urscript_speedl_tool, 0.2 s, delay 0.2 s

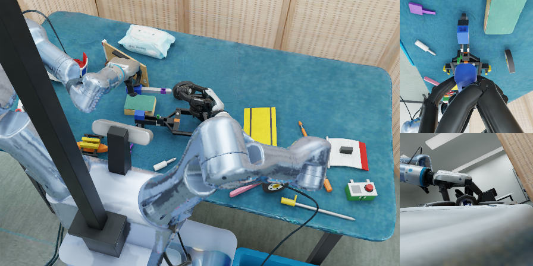R -45 876 800, -85 -46 26, 7 39 92, 27, tips -7 98 113, -25 119 141, -25 80 84, -39 82 69, -57 80 62. L -182 884 812, 51 86 -9, 12 3 99, 23, tips 25 94 113, 55 113 139, 46 80 85, 53 84 62, 67 80 48. Camera 1058, 1 80 59, 100 -1 0

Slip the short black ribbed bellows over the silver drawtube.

speedl(in_tool([-0.020, 0.004, 0.025, -0.02, -0.04, -0.07]), a=5) # right
rq_move(255) # right
set_thumb([0.000, 0.000, 0.000]) # right
set_index([0.000, 0.000, 0.000]) # right
set_middle([0.000, 0.000, 0.000]) # right
set_ring([0.000, 0.000, 0.000]) # right
set_little([0.000, 0.000, 0.000]) # right
speedl(in_tool([0.000, 0.000, 0.000, 0.00, 0.00, 0.00]), a=5) # left
rq_move(255) # left
set_thumb([0.000, 0.000, 0.000]) # left
set_index([0.000, 0.000, 0.000]) # left
set_middle([0.000, 0.000, 0.000]) # left
set_ring([0.000, 0.000, 0.000]) # left
set_little([0.000, 0.000, 0.000]) # left
